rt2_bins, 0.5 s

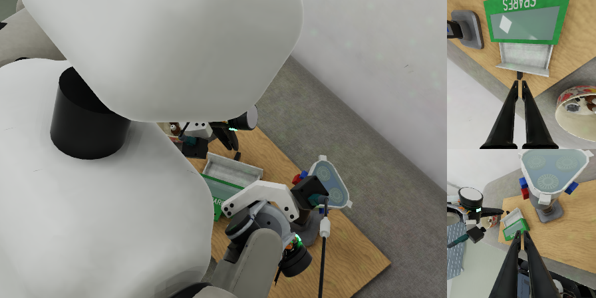R 221 -10 144, 55 49 -67, 9 -84 -54, 0. L 285 144 62, 20 -32 -93, -49 79 -37, 0. Camera -46 -261 819, 34 44 -83, 79 -61 0

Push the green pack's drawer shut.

0 122 144 111 143 125 144 255 128 128 128 128 128 128 255
